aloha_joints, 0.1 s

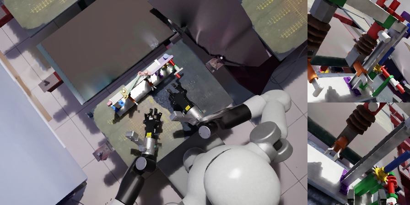R joints 16 41 -66 -132 31 50 -71, 398 -104 95, 97 0 -24, 15 -77 62, 31. L joints -51 63 97 -124 -89 -20 13, 374 31 70, 66 -70 -27, -49 -67 55, 18. Camera 329 67 1302, 6 -5 -100, -63 -77 0
[-0.891, 1.095, 1.696, -2.167, -1.549, -0.342, 0.229, 0.26, 0.278, 0.717, -1.144, -2.304, 0.541, 0.870, -1.236, 0.45]

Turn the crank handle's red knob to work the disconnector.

[-0.829, 1.007, 1.705, -2.092, -1.573, -0.431, 0.281, 0.24, 0.275, 0.779, -1.207, -2.285, 0.452, 0.845, -1.244, 0.44]
